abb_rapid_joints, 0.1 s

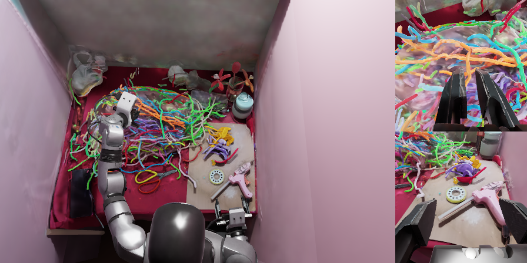R joints 51 -17 13 -42 7 -3 3, 160 -138 95, 92 18 -33, 19 -98 -1, 80. L joints -74 43 -16 36 -10 67 -40, 445 210 161, 64 -25 -73, -35 -94 1, 14. Camera 42 -20 1108, 34 1 -94, 5 -100 1
T_ROB_R: MoveAbsJ [51.2,-17.1,13.0,-42.0,7.0,-3.0,3.1], vmax, fine, tool0;
T_ROB_R: g_MoveTo 79.8;
T_ROB_L: MoveAbsJ [-73.8,43.3,-15.9,35.8,-10.4,67.0,-39.8], vmax, fine, tool0;
T_ROB_L: g_MoveTo 14.0;

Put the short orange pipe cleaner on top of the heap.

T_ROB_L: MoveAbsJ [-74.4,44.1,-16.3,34.5,-10.6,68.6,-40.6], vmax, fine, tool0;
T_ROB_L: g_MoveTo 49.9;
